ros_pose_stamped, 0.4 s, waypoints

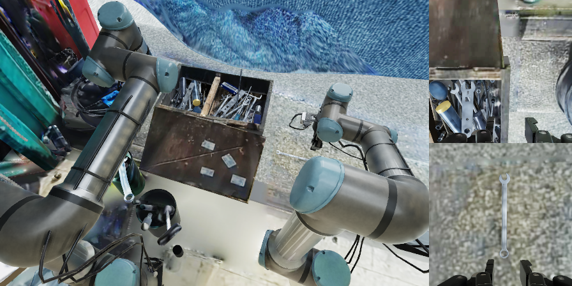R 488 -407 130, -2 -4 -100, 94 -34 0, 33. L 603 220 407, 28 -9 -96, 32 95 0, 37. Camera -80 30 1059, 54 -2 -84, -4 -100 -1
right_pose: {position: {x: 0.4882, y: -0.4066, z: 0.1299}, orientation: {x: 0.817, y: 0.576, z: -0.018, w: 0.011}}
right_gripper: {position: 0.0325}
left_pose: {position: {x: 0.6033, y: 0.2196, z: 0.4067}, orientation: {x: 0.163, y: 0.975, z: -0.022, w: 0.147}}
left_gripper: {position: 0.0368}

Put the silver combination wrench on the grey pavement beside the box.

right_pose: {position: {x: 0.4882, y: -0.4066, z: 0.1369}, orientation: {x: 0.817, y: 0.577, z: -0.016, w: 0.012}}
right_gripper: {position: 0.0324}
left_pose: {position: {x: 0.6034, y: 0.2196, z: 0.4069}, orientation: {x: 0.162, y: 0.975, z: -0.022, w: 0.147}}
left_gripper: {position: 0.0364}
